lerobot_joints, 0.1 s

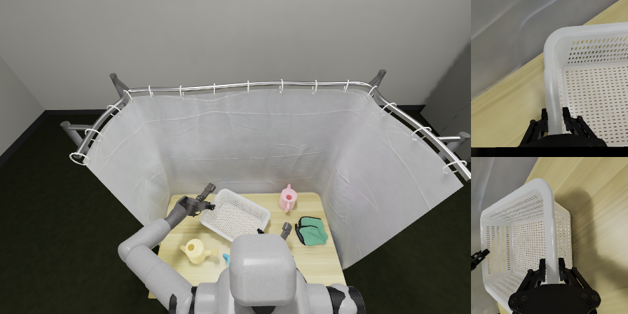R joints -20 10 -27 -118 72 13 -44, 378 -46 99, 72 30 -63, -36 -61 -70, 20. L joints -71 54 97 -83 -83 32 1, 545 238 98, 49 -30 -82, -51 -86 0, 23. Camera -95 60 1265, 66 2 -75, 1 -100 -2
{"right_j1.pos": -19.6, "right_j2.pos": 10.1, "right_j3.pos": -27.0, "right_j4.pos": -117.7, "right_j5.pos": 72.3, "right_j6.pos": 12.6, "right_j7.pos": -44.0, "right_grip.pos": 27, "left_j1.pos": -71.5, "left_j2.pos": 54.1, "left_j3.pos": 97.1, "left_j4.pos": -83.3, "left_j5.pos": -82.9, "left_j6.pos": 32.1, "left_j7.pos": 1.0, "left_grip.pos": 32}

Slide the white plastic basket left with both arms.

{"right_j1.pos": -14.6, "right_j2.pos": 8.4, "right_j3.pos": -27.4, "right_j4.pos": -116.1, "right_j5.pos": 74.1, "right_j6.pos": 16.1, "right_j7.pos": -46.2, "right_grip.pos": 0, "left_j1.pos": -72.5, "left_j2.pos": 57.0, "left_j3.pos": 96.3, "left_j4.pos": -83.4, "left_j5.pos": -84.4, "left_j6.pos": 33.3, "left_j7.pos": 1.1, "left_grip.pos": 0}
